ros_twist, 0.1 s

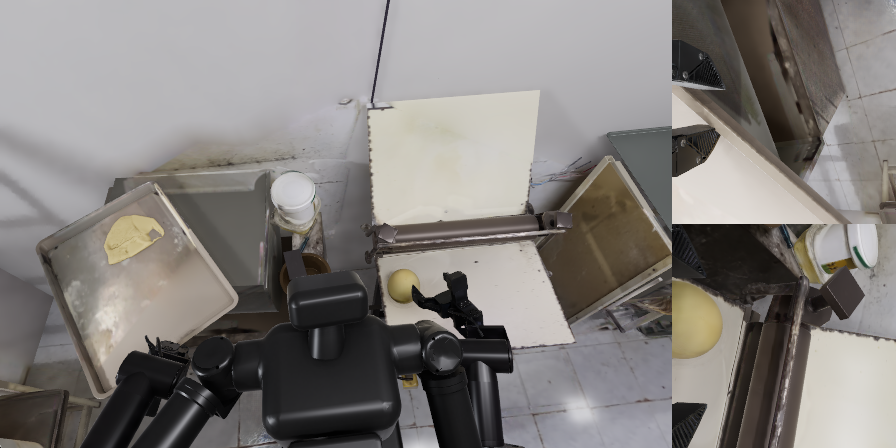R 274 -321 175, 80 24 -56, 28 -96 -1, 103. L 143 466 142, 43 26 -86, 24 89 39, 33. Camera -176 -20 1286, 53 -3 -85, -9 -100 -2

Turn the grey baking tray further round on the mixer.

right_twist: {linear: {x: 0.000, y: 0.000, z: 0.000}, angular: {x: 0.00, y: 0.00, z: 0.00}}
right_gripper: {position: 0.103}
left_twist: {linear: {x: 0.139, y: -0.124, z: 0.005}, angular: {x: -0.03, y: -0.06, z: 0.51}}
left_gripper: {position: 0.000}
